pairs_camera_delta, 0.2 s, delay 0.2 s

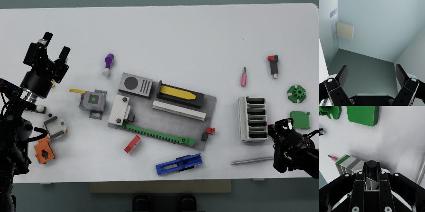R 352 77 1210, -26 -29 92, 1 95 30, 22. L -274 -181 1063, 40 -90 15, -29 -28 -92, 88. Camera 1243, 0 -21 -98

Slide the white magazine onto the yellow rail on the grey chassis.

R: position x=-1 y=-11 z=-35 rotation rx=+0.7 ry=-0.3 rz=+0.2 grip=-22
